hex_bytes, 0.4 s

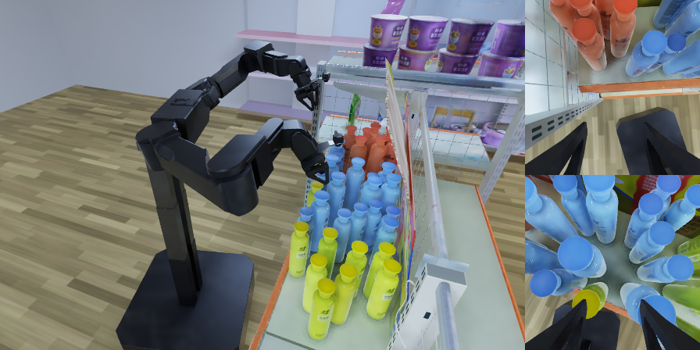R 184 530 772, 54 84 2, 4 0 -100, 53. L 205 470 1182, 44 88 -20, -40 0 -91, 55. Base. Camera 770, 0 56 83, 100 0 0

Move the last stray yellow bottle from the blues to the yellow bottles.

7B97318718087F47EB775800800800800800800707800800800
